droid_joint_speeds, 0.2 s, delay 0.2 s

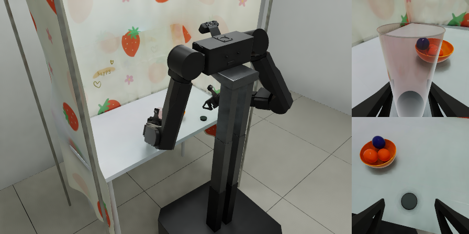R joints 23 22 15 -106 -14 -4 27, 396 -198 122, 74 21 -64, 27 -96 0, 75. L joints 0 -18 -18 68 -5 -33 21, 485 111 81, 64 -73 -23, -76 -65 -6, 46. Torso joints 0. Base. Camera -768 884 1104, 67 -48 -56, -58 -81 0

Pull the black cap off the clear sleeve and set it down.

[0.00, 0.00, 0.00, 0.00, 0.00, 0.00, 0.00, 0.25, 0.09, 0.04, 0.00, -0.20, 0.00, -0.02, 0.19, 1.00, 0.000, 0.000, 0.000, 0.00]
